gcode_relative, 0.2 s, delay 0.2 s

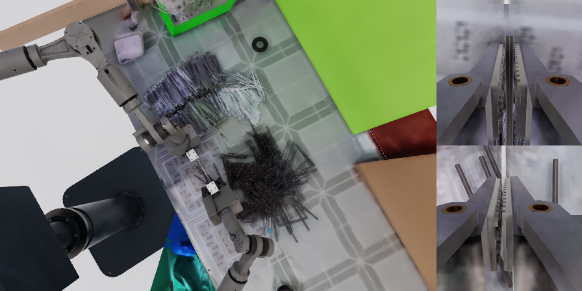R 426 -105 46, 2 54 -84, 100 -4 -1, 1. L 427 13 19, 1 -15 -99, -100 0 -1, 5. Camera 466 -110 1049, 5 9 -99, 84 -54 -1

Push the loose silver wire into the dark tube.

T1 G91 G1 X-0.4 Y1.6 Z0.2 A-0.2 B0.1 C0.4 S0.0
T2 G91 G1 X0.0 Y0.0 Z0.0 A0.0 B0.0 C0.0 S0.0
